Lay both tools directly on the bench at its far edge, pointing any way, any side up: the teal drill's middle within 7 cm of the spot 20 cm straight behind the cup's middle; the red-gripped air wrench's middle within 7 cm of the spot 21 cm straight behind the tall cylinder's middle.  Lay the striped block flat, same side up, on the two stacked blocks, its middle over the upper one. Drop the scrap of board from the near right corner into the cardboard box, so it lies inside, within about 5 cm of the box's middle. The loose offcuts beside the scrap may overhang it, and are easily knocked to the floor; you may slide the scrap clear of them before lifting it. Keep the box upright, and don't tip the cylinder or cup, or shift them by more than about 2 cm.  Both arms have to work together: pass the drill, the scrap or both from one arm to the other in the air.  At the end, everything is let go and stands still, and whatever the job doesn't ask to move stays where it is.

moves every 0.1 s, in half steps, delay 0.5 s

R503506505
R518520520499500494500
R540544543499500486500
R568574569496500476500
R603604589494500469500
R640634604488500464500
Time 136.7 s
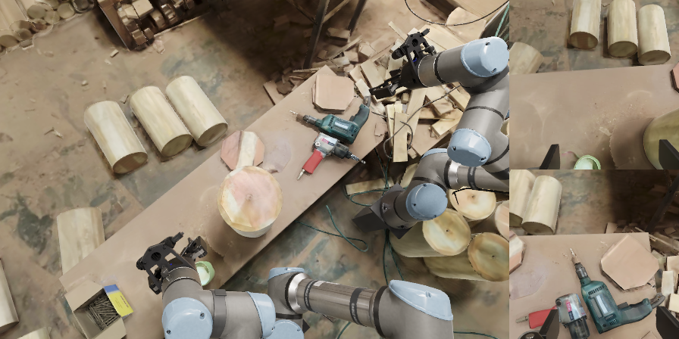C574 R590702372469589534576501565087 L447702251470588538577499563088

R677658609483498460500
R649628583486498470500
R675640574480498471500
R699650560475498474500
R662620542480498481500
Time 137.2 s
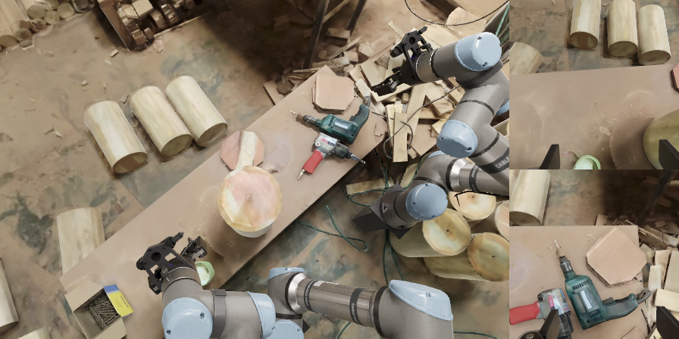C574 R597710379477591533576496565087 L447702251470588538577499563088

R689636528474498481500
R704644510471498484500
R722654491469496487500
R676622487475498493500
R671618472475498495500
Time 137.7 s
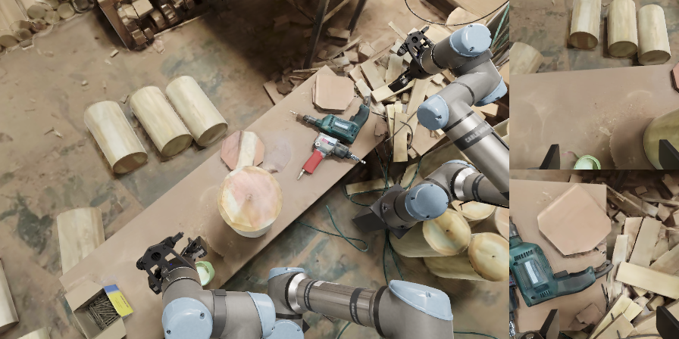C574 R622731392493597525574489567087 L447702251470588538577499563088

R654606461477498499500
R638596458479498501500
R610576461483498502500
R575552471489498501500
R544532481493500502500
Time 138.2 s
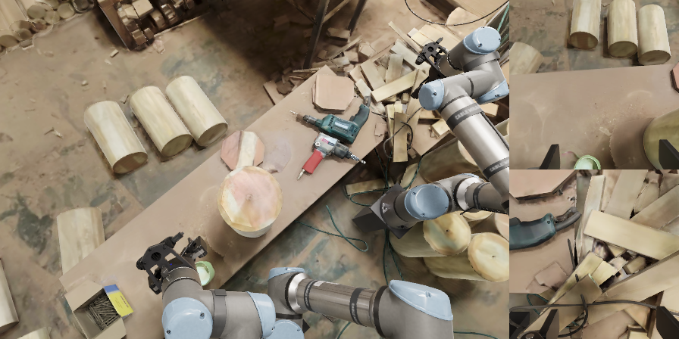C574 R651751394500599511572492569087 L447702251470588538577499563088

R523516491
R509508495
R504504498
hold
hold
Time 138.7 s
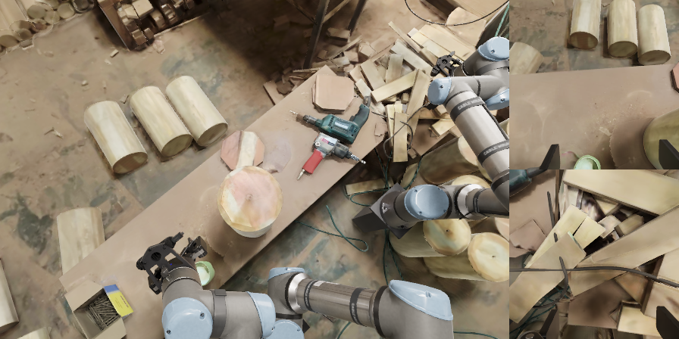C574 R670764389500600501571499570087 L447702251470588538577499563088

hold
L499500502
L498498506499506502500
L497494513496514502500
L495492525493524505500
L492486535491534505500
L492486548488544508500
L489484561484554510500
L489482574483564512500
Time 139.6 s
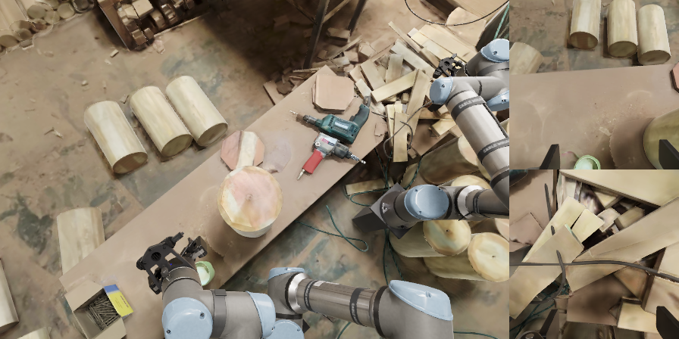C574 R672766388500600500571500570087 L447702251470588538578500563088

L489482589481574513500
L490484603479582516500
L493486619479590519500
L498492635479598519500
L503496650478606521500
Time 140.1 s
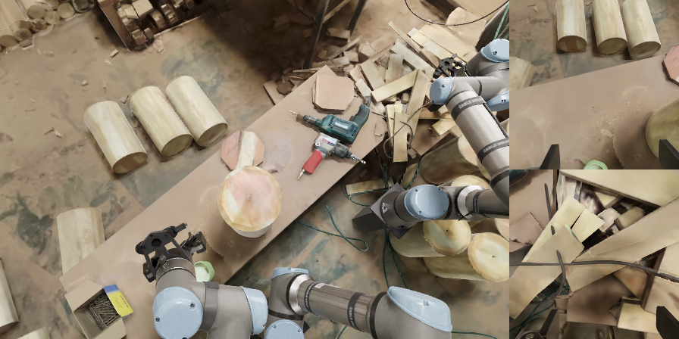C574 R672766388500600500571500570087 L446700257474589538588505547088

L511504667478612523500
L521512683478620523500
L535522697478624526500
L552532711478630526500
L570542723481634526500
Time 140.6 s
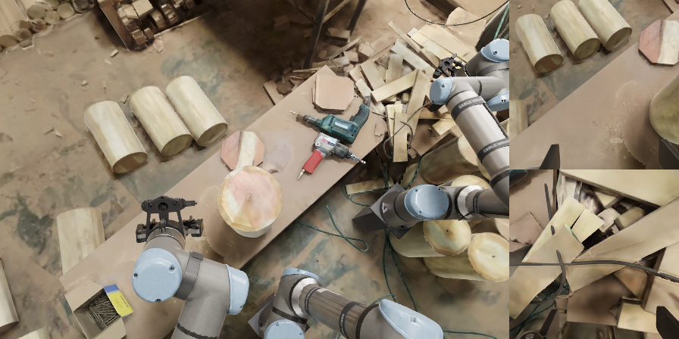C574 R672766388500600500571500570087 L445698272484591538599516505088

L591554733483638527500
L576546679488606521500
L595554684488608521500
L614564689488612521500
L644580706489624522500
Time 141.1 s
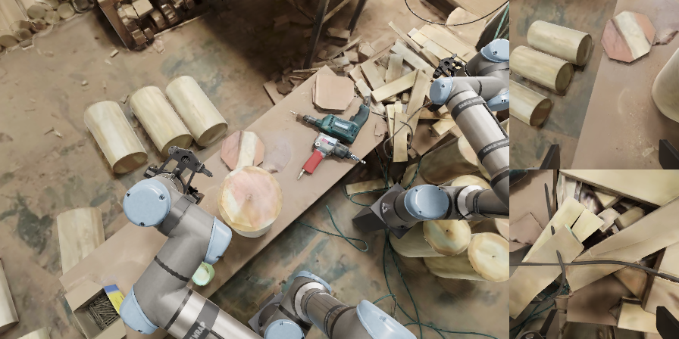C574 R672766388500600500571500570087 L448700299495594534580524445088

L620566666490600518500
L645580670490606518500
L669590672492612519500
L640574635493588515500
L670590642493600515500
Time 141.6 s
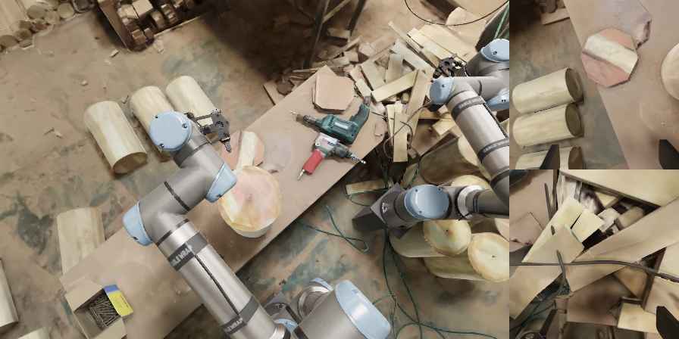C574 R672766388500600500571500570087 L461708329503596527529525408088

L696602643494606516500
L662584612494586513500
L692600616494596513500
L717612614496604515500
L676592588495582512500
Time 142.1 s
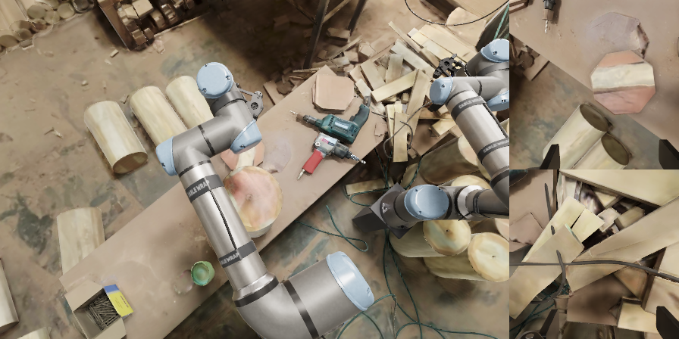C574 R672766388500600500571500570087 L483720355507598520473521406088

L706606586495592512500
L725616579495596512500
L684594560497578510500
L707606553497586510500
L720616544495590512500
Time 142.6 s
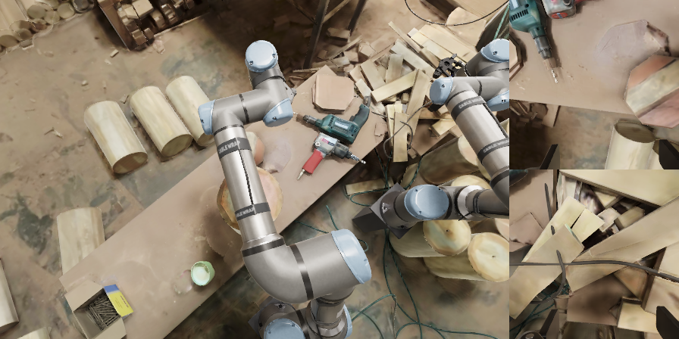C574 R672766388500600500571500570087 L510734373508599513430515430088

L678592532498572509500
L694602525497576510500
L705608515495578509500
L720618507495584509500
L726622496495586509500
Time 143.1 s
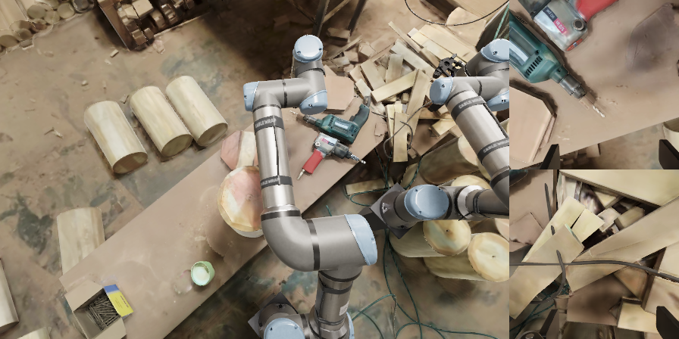C574 R672766388500600500571500570087 L540749384507599508406509468088

L718620487495582509500
L698610479496574507500
L675598476496566507500
L647584476498556506500
L616566479499544504500
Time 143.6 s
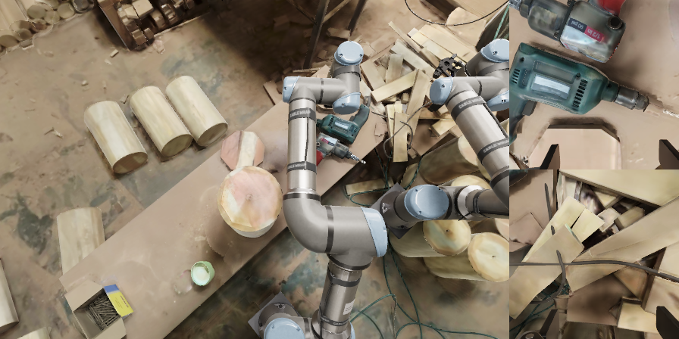C574 R672766388500600500571500570087 L571765388504600503401504509088

L582548485497532503500
L553532489499520502500
L531520494499510502500
L515512497
L507506498
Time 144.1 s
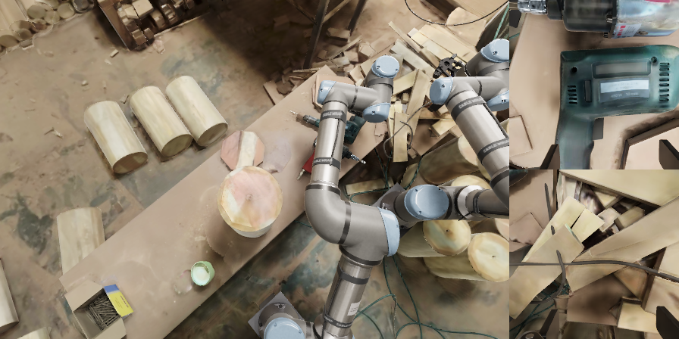C574 R672766388500600500571500570087 L599781385501600500411501545088

L504504498
hold
hold
hold
L497514500
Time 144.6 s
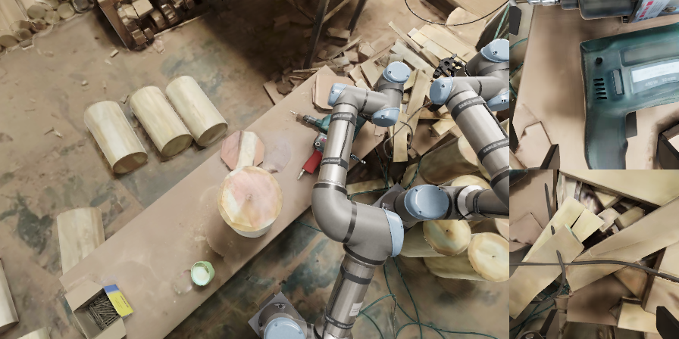C574 R672766388500600500571500570087 L607785384500600500416500554088

L493524502
L491534505500498500494
L488542505500498500494
L486544507500498500493
L486546504
L489536504
L493536502
L493534502
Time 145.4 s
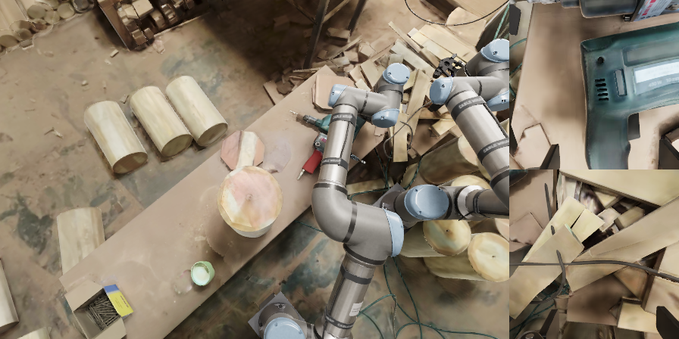C574 R672766388500600500571500570087 L607787384500600500416500554088

L496530502
L496530502
L496530502
L497530500
L497526500
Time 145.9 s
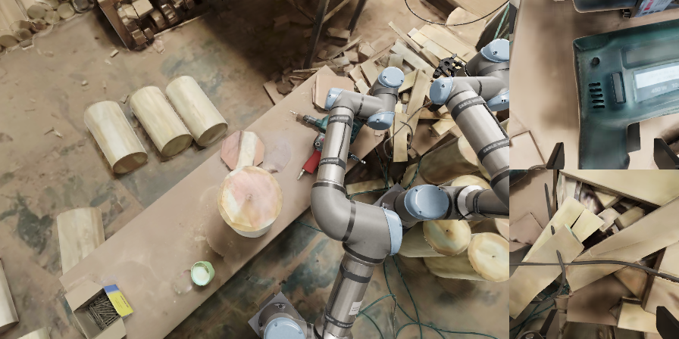C574 R672766388500600500571500570087 L606793384500600500416500554081

L496524499
L496522499
L496522499
L494520498
L496516499
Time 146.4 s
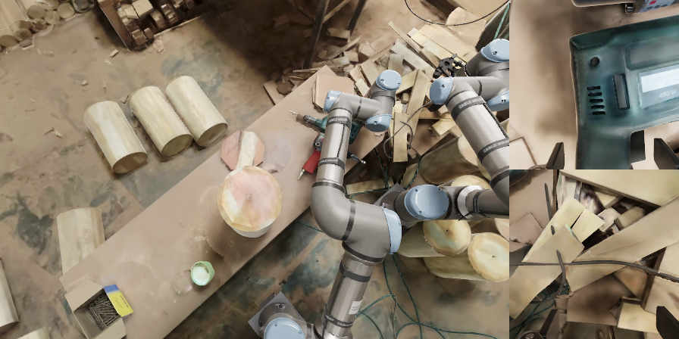C574 R672766388500600500571500570087 L606797384500600500416500554081

L494516498
L494514498
L494514498
L494512498
L494510498
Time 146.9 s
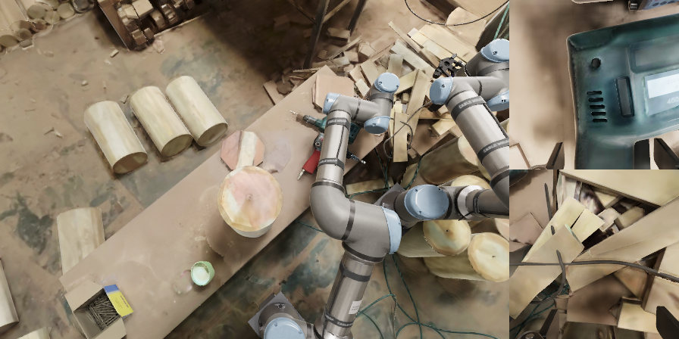C574 R672766388500600500571500570087 L606800384500600500416500554081

L494508498
L496504499
L496502499
L496502499
L494502501
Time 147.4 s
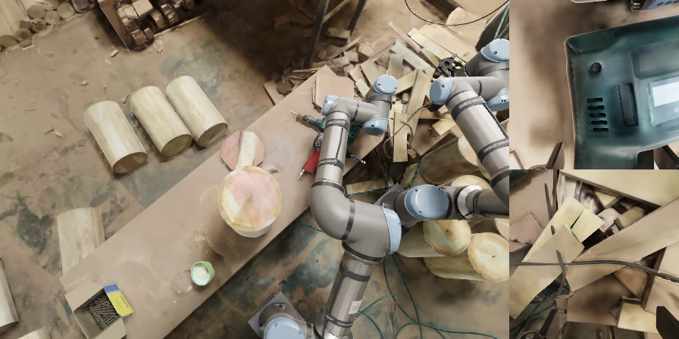C574 R672766388500600500571500570087 L605803383500600499416500554081

L494502501
L494502501
L496502499
L496502499
L496502499
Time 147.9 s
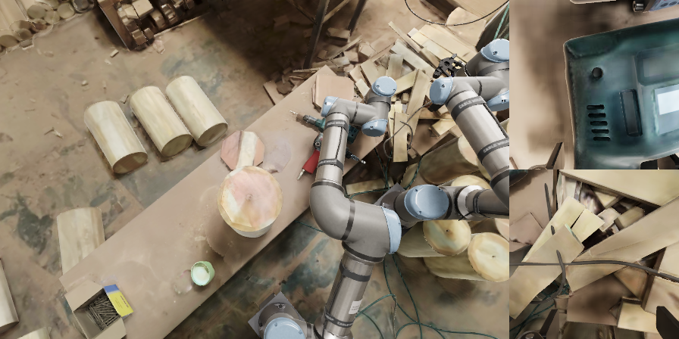C574 R672766388500600500571500570087 L605804383500600499416500554081

L496502499
L496500499
hold
L497500500500498500460
L497498500500498500460
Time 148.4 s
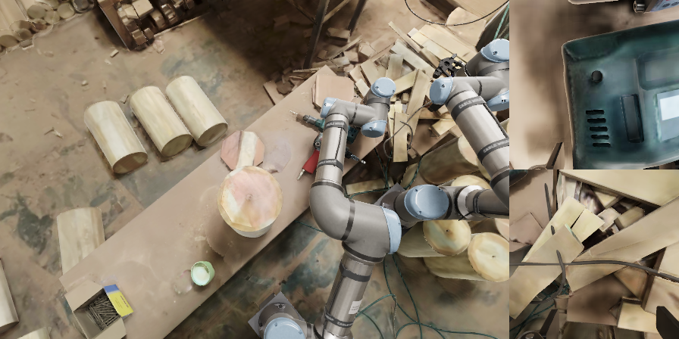C574 R672766388500600500571500570087 L605805382500600499416500554081

L497498500500498500460
hold
L497498500500500500460
L496498502500500500467
L496498502500500500467
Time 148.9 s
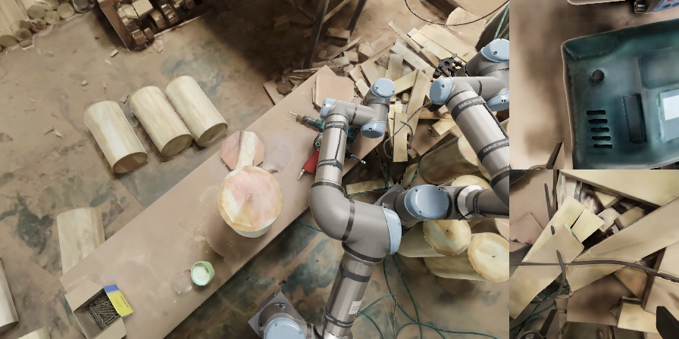C574 R672766388500600500571500570087 L605806382500600500416500554081

L496498502500500500467
L496498502
L496498502
L496498502
L497498503
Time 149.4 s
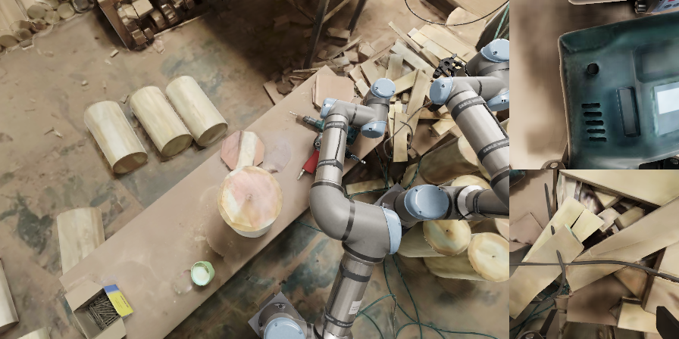C574 R672766388500600500571500570087 L605806382500600500415500553063

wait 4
L499490502
L500482500
L500474500
L500466500
L500458500
L502456501
L502450501
L502444501
L502426501
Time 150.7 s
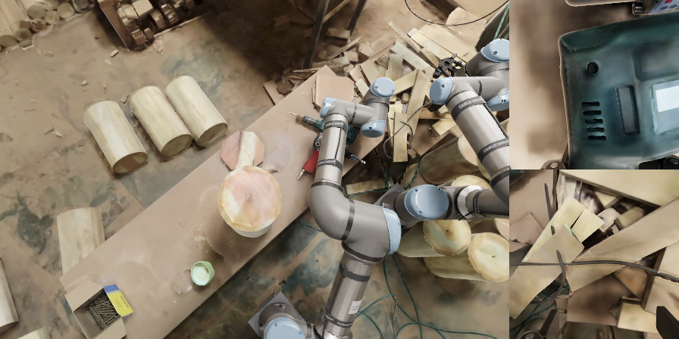C574 R672766388500600500571500570087 L604805382500600499415500553063

L502410501499500502490
L502388501495500503490
L500372500491500505490
L501396498491500505490
L503430497493500505490
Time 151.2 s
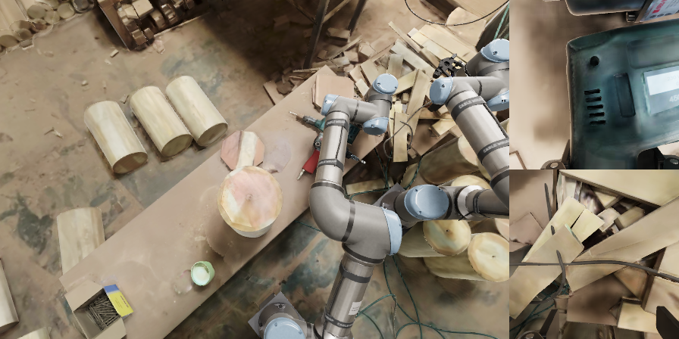C574 R672766388500600500571500570087 L604799382500600499415500553063

L504460495
L503478497
L503488497
L503494497
L504496498
